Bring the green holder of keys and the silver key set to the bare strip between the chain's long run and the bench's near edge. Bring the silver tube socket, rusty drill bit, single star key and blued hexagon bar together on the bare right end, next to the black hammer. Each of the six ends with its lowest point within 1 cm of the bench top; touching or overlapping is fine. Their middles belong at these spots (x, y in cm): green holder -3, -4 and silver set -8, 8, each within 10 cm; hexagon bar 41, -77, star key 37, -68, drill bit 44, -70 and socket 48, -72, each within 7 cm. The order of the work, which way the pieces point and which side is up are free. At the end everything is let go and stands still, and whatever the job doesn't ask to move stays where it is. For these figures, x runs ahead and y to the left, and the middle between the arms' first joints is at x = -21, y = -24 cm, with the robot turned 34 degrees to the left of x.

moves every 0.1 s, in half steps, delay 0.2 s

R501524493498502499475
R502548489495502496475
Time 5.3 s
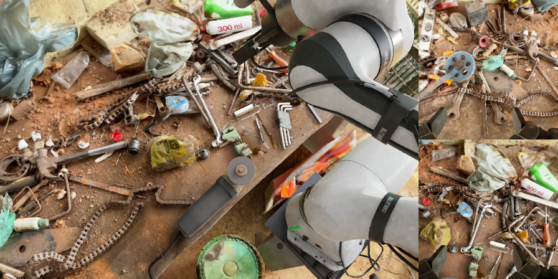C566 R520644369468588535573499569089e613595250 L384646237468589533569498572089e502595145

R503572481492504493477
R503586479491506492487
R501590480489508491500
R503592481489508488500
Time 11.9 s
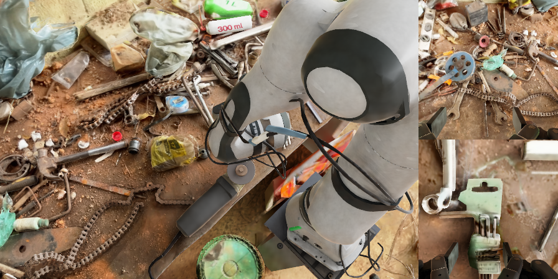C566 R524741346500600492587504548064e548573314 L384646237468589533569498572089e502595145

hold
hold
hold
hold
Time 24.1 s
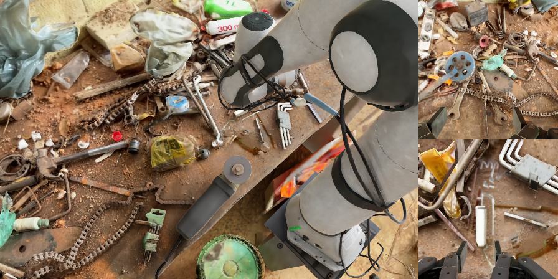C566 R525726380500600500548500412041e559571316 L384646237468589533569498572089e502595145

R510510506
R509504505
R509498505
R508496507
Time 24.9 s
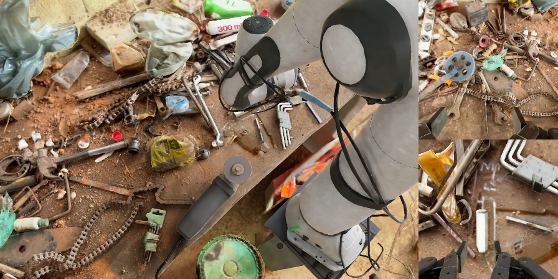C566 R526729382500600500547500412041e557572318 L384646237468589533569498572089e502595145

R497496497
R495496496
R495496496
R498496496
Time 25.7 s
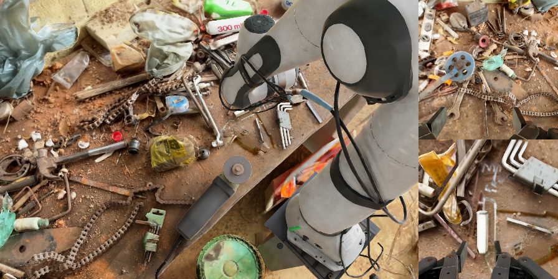C566 R526729382500600500548501412041e557572318 L384646237468589533569498572089e502595145

R501500496
R502500494
R502500494
R501500496
hold
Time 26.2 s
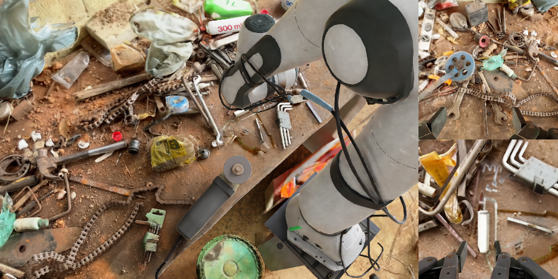C566 R526729382499600501548501412041e558572318 L384646237468589533569498572089e502595145

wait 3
R501522498
R503538500
R503550500
R502550504
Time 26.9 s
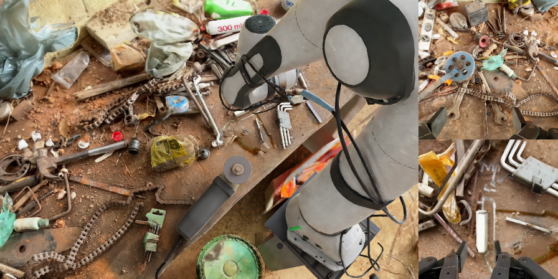C566 R526729381499600500548501412041e558572318 L384646237468589533569498572089e502595145

R500552506
R499548507
R498546509
R498542511
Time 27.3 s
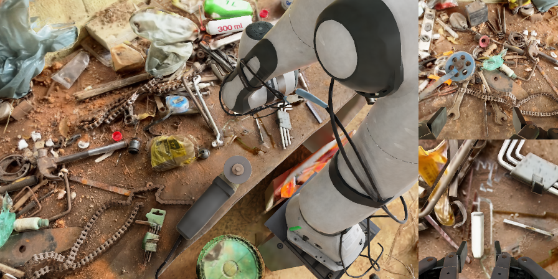C566 R527733380499600500548501412041e556573321 L384646237468589533569498572089e502595145

R497540513
R495538515
R495538515
R494536516
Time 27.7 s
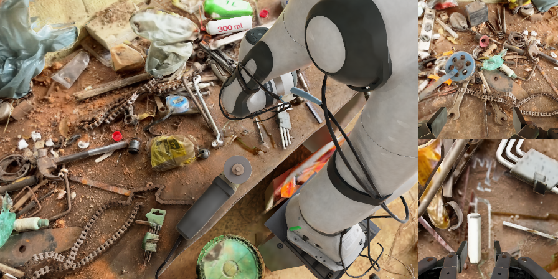C566 R527737379499600500548501412041e554575324 L384646237468589533569498572089e502595145

R496530517
R496526517
R496520517
R494518516
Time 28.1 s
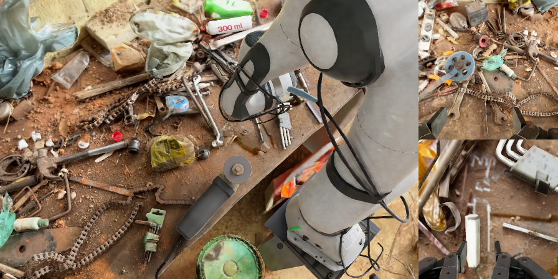C566 R527739379499600500548501412041e553576327 L384646237468589533569498572089e502595145

R494518516
R494518516
R495518515
R496514510
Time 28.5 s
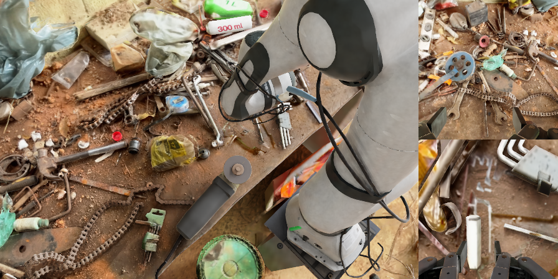C566 R527740380499600500548501412041e552577327 L384646237468589533569498572089e502595145

R498510506
hold
hold
R501494498
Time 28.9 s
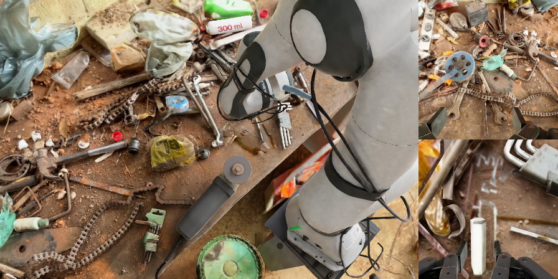C566 R526742382499600500548501412041e551578330 L384646237468589533569498572089e502595145

R501494498
R501494498
R501494498
R501494498
R501494498
R500494497
R500494497
R501494496500500500460
R501496496497500500460
R502498494497500500461
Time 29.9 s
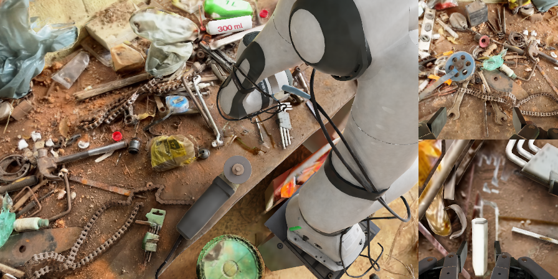C566 R526742382499600501548501412040e551578330 L384646237468589533569498572089e502595145

R504498493497500500472
R504500493498500499480
R504500493498500499480
R502478494498500499480
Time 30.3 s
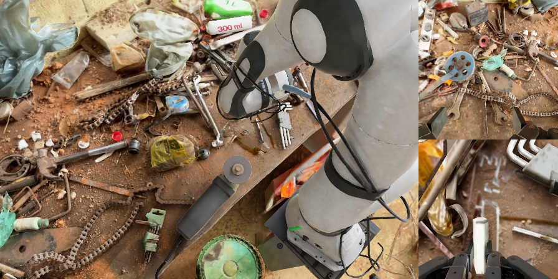C566 R526742382499600501548501412020e551578330 L384646237468589533569498572089e502595145

R501456496
R506430505
R514410512
R537414524
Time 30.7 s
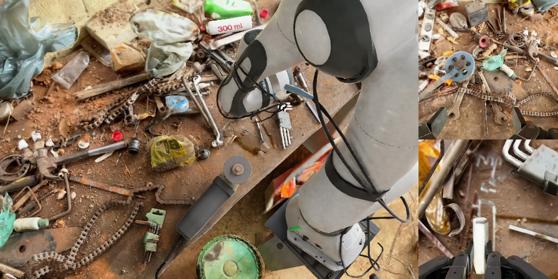C566 R526740381499600499548500412020e552577328 L384646237468589533569498572089e502595145

R558426534
R577450545
R587470552
R592486556
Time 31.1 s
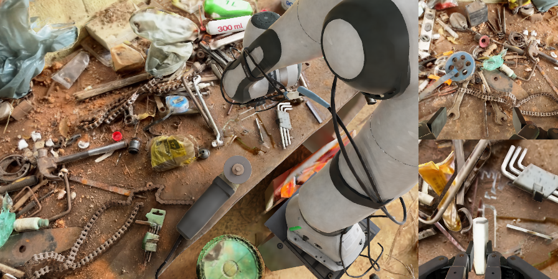C566 R530728384498600499547500412020e558572319 L384646237468589533569498572089e502595145

R591496560
R589500566
R586500572
R586504574
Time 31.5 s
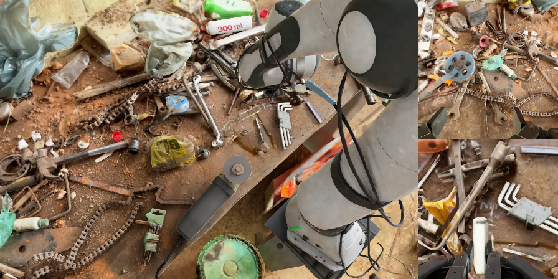C566 R543725390498600500547501412020e563571318 L384646237468589533569498572089e502595145

R586510574
R585514576
R587516577
R587518577
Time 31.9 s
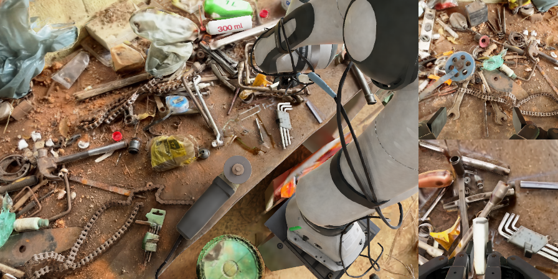C566 R555723398498600501548502412020e566571320 L384646237468589533569498572089e502595145

R588518579
R588518579
R591518578
R591518578
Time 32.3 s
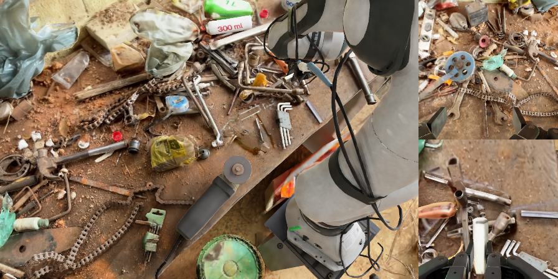C566 R567723405498600501548502412020e567573324 L384646237468589533569498572089e502595145

R592520580
R592524580
R591530578
R588546576
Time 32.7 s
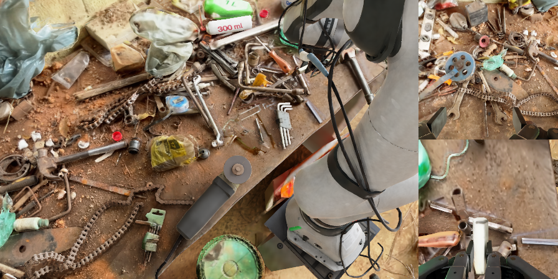C566 R579723413498600501548502412020e569575330 L384646237468589533569498572089e502595145

R582558571
R562556556
R542568544
R525570535
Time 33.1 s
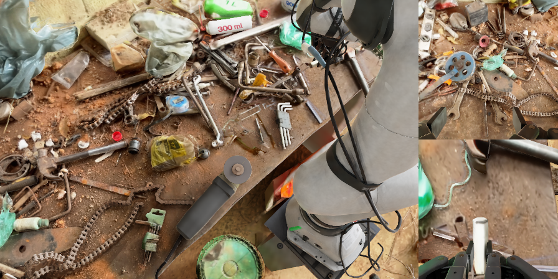C566 R590726421498600501548502412020e571579337 L384646237468589533569498572089e502595145

R516570530
R515564532
R515558532
R514552530
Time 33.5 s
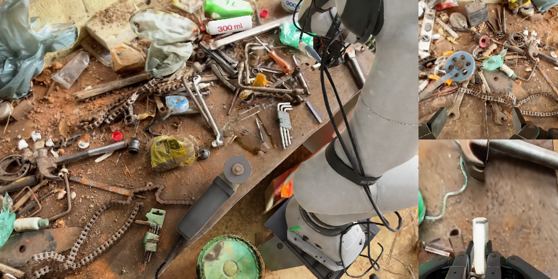C566 R593733422497600499548500412020e572584343 L384646237468589533569498572089e502595145

R515548529
R513544527
R513540527
R512540526
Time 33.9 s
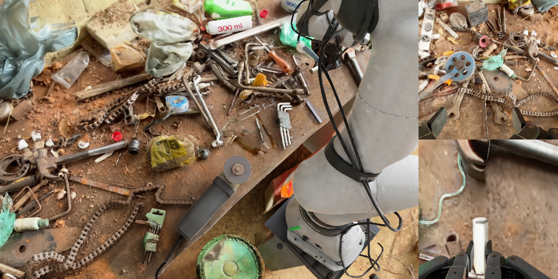C566 R594737423497600498548500412020e572586346 L384646237468589533569498572089e502595145

R512540526
R512538526
R513534525
R513528525
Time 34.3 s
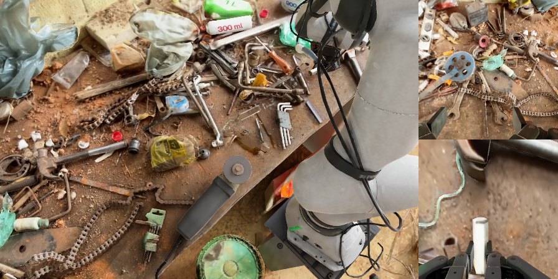C566 R594740423497600498548500412020e572588348 L384646237468589533569498572089e502595145

R513524525
R513522525
R510522525
R509522521
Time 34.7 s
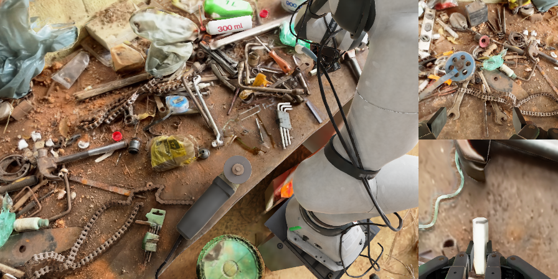C566 R594741423498600498548500412020e572589349 L384646237468589533569498572089e502595145

R507518514
R503512508
R502502504
hold
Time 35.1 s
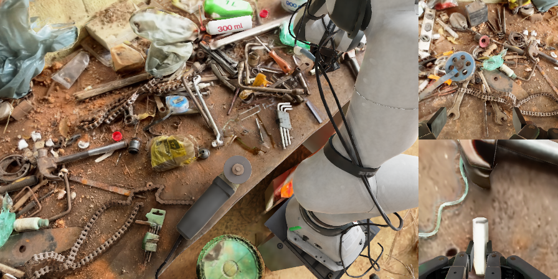C566 R595743426499600500548500412020e572591351 L384646237468589533569498572089e502595145

R500502494
R500502494
R500502494
R500502494
R500502494
R500502494
R500502494
R500502494
R500502494500500500516
R500500494500500500516
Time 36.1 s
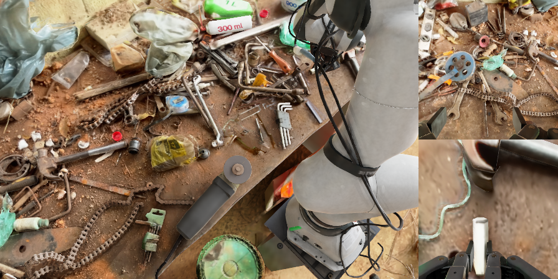C566 R595743427499600500548501412020e572591352 L384646237468589533569498572089e502595145

R500476494500500500516
R500450497500500500509
R496420502
R491394498500498500500
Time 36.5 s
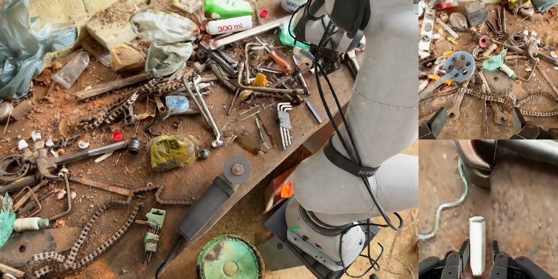C566 R595744426499600500548500412036e572591351 L384646237468589533569498572089e502595145

R472390481498492499500
R452394464498488499500
R432414447498486499493
R423434436497486497493
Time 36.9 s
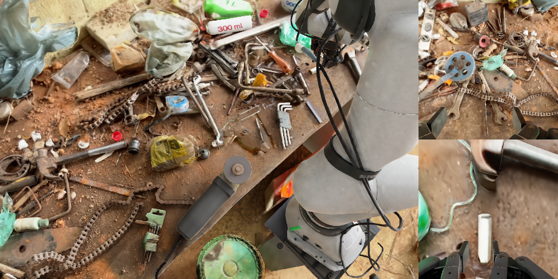C566 R594736427499600501550502413036e571587347 L384646237468589533569498572089e502595145

R420450431497486497493
R421460432497486497500
R423466436498484496500
R423468442500484497500
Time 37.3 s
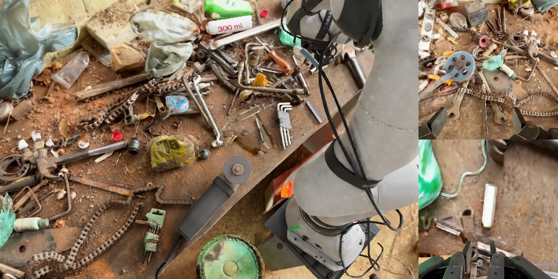C566 R582730421498600500558501418028e568581339 L384646237468589533569498572089e502595145

R421470445503482497500
R419470446503482497500
R419470446503482497500
R421468448504482498500
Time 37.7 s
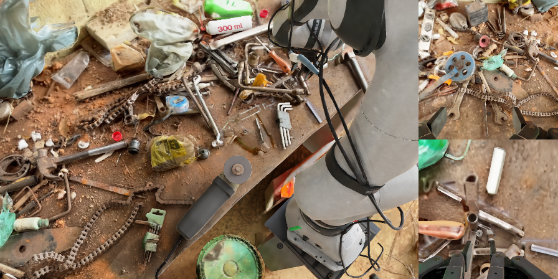C566 R571729413498600498566500425028e565578334 L384646237468589533569498572089e502595145

R420468449504480498500
R420470449504480498500
R420470449504480498500
R421470450504480498500
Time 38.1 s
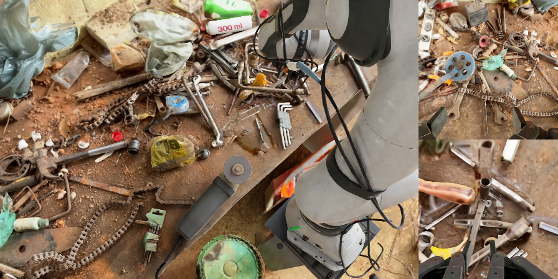C566 R559729406498600498574500433028e563576330 L384646237468589533569498572089e502595145

R423472449505482497500
R423472449505482497500
R421472450504482498500
R421472450504482498500
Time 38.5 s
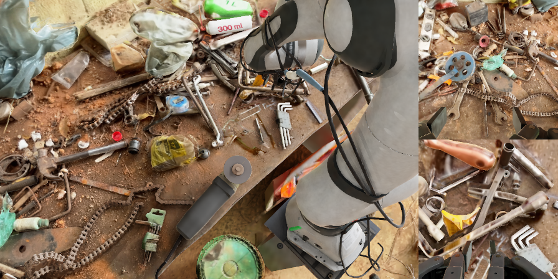C566 R547729399499600497582500442028e561574326 L384646237468589533569498572089e502595145

R421472453506482500500
R423474455506484500500
R423476452506484500500
R427478456504486498500
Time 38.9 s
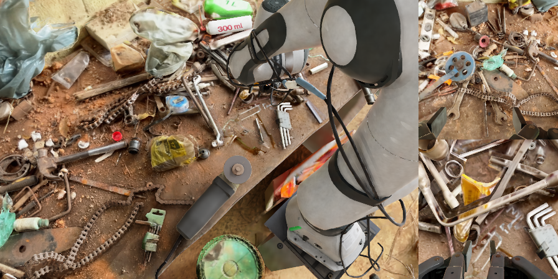C566 R534728392499600497588500452028e559573323 L384646237468589533569498572089e502595145

R447478467505490497500
R457480473505494497500
R463480479505496497500
R467482480504496498500
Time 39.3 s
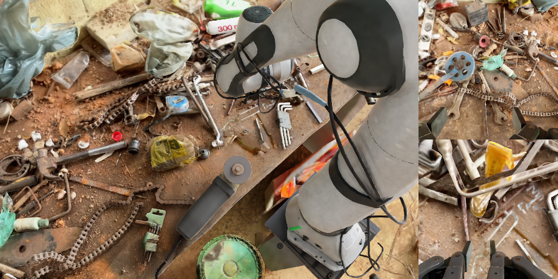C566 R524728385499600497592500460028e556573321 L384646237468589533569498572089e502595145

R469482481
R475482486
R479486490506500500500
R482488493
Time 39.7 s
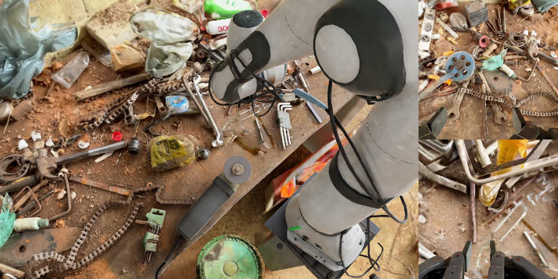C566 R519729382499600497593500463028e555573320 L384646237468589533569498572089e502595145

R484492491
R484494491504500498500
R482496493
R485496495
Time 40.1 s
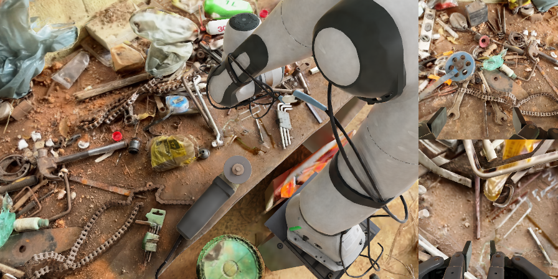C566 R517729381499600498593500464028e555573320 L384646237468589533569498572089e502595145

R490496499
R493494502
R495492503
R495492503
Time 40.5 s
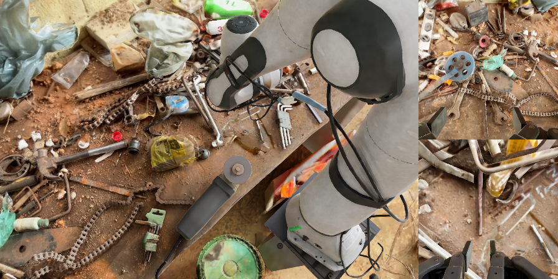C566 R515729380499600498594500465028e554573320 L384646237468589533569498572089e502595145

R495492503
R495492503
R497492503
R500492503
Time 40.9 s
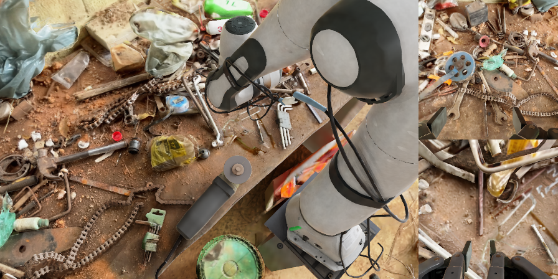C566 R515729380499600498594500465028e554573320 L384646237468589533569498572089e502595145

R502492504
R505492504
R503492503
R502494501
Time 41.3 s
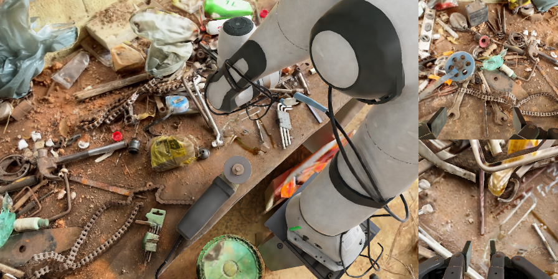C566 R514729380500600499593500464028e554573320 L384646237468589533569498572089e502595145

hold
hold
R501500496
R504502495
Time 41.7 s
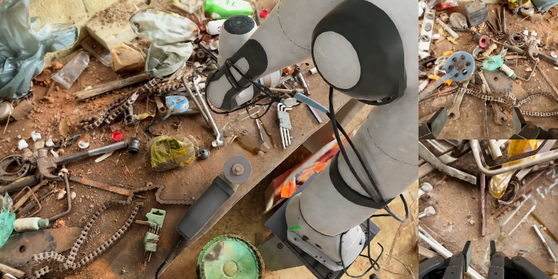C566 R514728380499600500593501464028e554573319 L384646237468589533569498572089e502595145

R504502495
R504502495
R503502497
hold
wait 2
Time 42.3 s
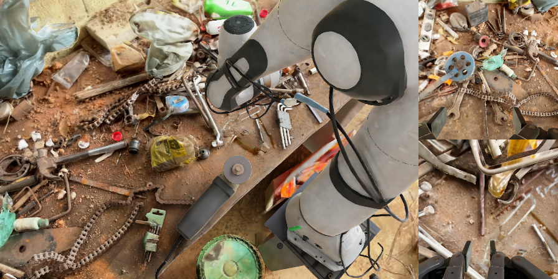C566 R514728380499600499593500464028e554573319 L384646237468589533569498572089e502595145

hold
R509500521500498500490
R517502544500498500490
R523512565500496500492
R524522576
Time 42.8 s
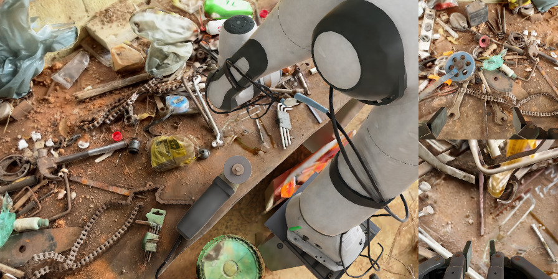C566 R515728380500600499593500464023e554573319 L384646237468589533569498572089e502595145

R518528565
R508546546
R499556528497494500500
R493560520
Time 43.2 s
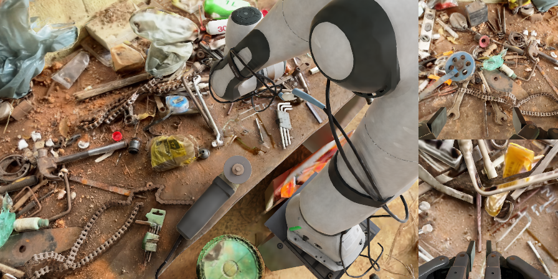C566 R519729388500600500593500464019e554574322 L384646237468589533569498572089e502595145

R490554521
R490548521
R487542521
R487538521
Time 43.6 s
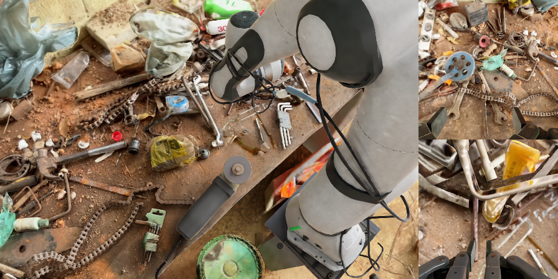C566 R520734388501600498594498466019e552576327 L384646237468589533569498572089e502595145

R487534521
R489534519
R489534519
R487532518
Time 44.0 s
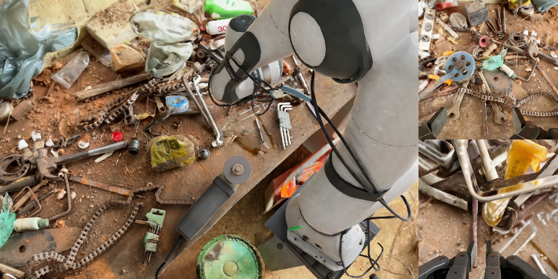C566 R520737389501600498594498466019e550578330 L384646237468589533569498572089e502595145

R487528518
R487524518
R487520518
R488518516
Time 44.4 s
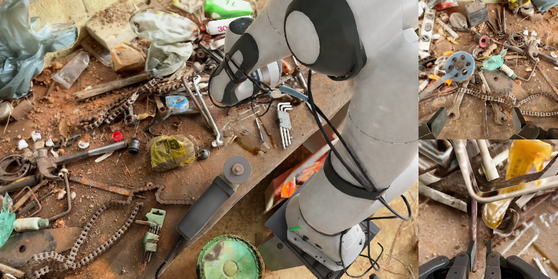C566 R520740389501600498594498466019e549579331 L384646237468589533569498572089e502595145

R488516514
R492512509
R495508503
hold
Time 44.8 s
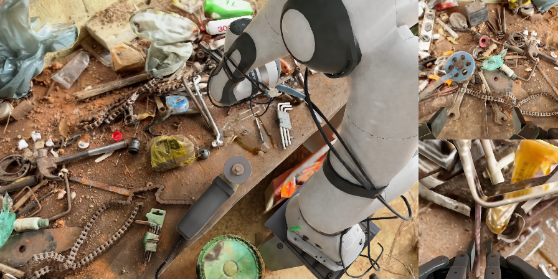C566 R519741390500600499594500466019e548581333 L384646237468589533569498572089e502595145

hold
hold
R501496498
R501496498
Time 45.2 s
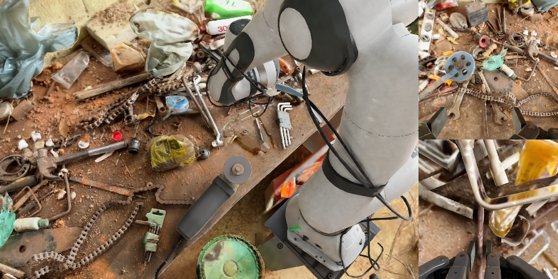C566 R518742391499600499594500467019e548582335 L384646237468589533569498572089e502595145

R501496498
R501496498
R501496498
R501496498
R501496498
R501496498500500500481
R501498498500500500481
R501498498500500500483
R501498498500500500493
R501496493500500500493
